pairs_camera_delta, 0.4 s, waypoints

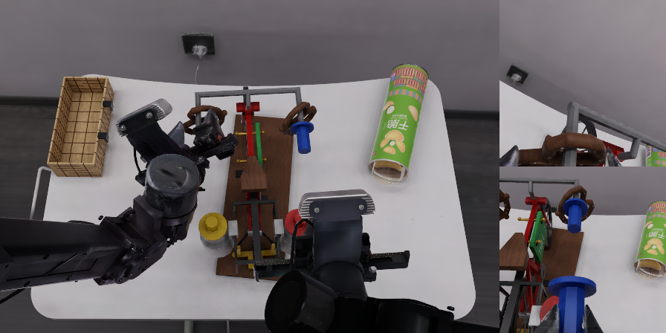R 88 68 662, -6 -58 81, 100 -6 3, 17. L -78 -64 771, 13 -74 66, 82 -30 -49, 56. Camera 866, 0 -42 -91

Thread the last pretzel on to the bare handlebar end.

R: position x=+0 y=+1 z=+1 rotation rx=-0.2 ry=+0.2 rz=+0.5 grip=-17 | L: position x=-2 y=+11 z=-10 rotation rx=+0.3 ry=-0.4 rz=-0.3 grip=+1
